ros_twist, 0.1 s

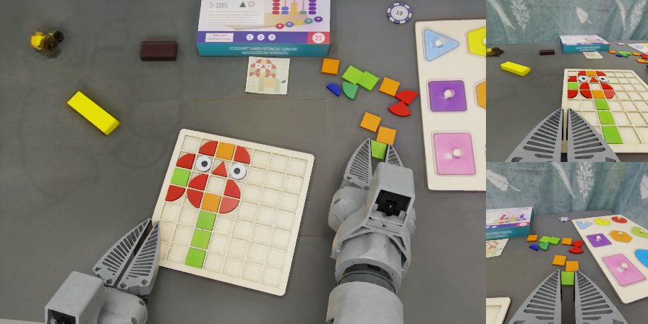R 539 -96 17, 80 -17 -57, -20 -98 0, 22. L 394 235 19, 81 -13 -58, -16 -99 0, 6. Camera 338 35 623, 27 11 -96, 9 -99 -9

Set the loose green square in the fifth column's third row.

right_twist: {linear: {x: 0.004, y: 0.019, z: 0.035}, angular: {x: 0.00, y: 0.04, z: 0.05}}
right_gripper: {position: 0.018}
left_twist: {linear: {x: 0.000, y: 0.000, z: 0.000}, angular: {x: 0.00, y: 0.00, z: 0.00}}
left_gripper: {position: 0.002}
